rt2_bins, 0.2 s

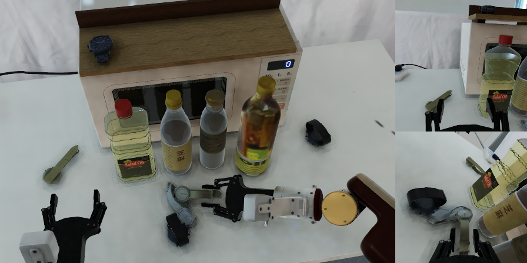R 524 -8 43, 42 84 -34, 81 -18 56, 30. L 515 247 131, 100 -9 -1, -9 -99 6, 72. Camera 110 90 833, 59 -11 -80, -18 -98 0

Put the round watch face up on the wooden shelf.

0 130 131 126 128 128 128 151 128 128 128 128 128 128 0
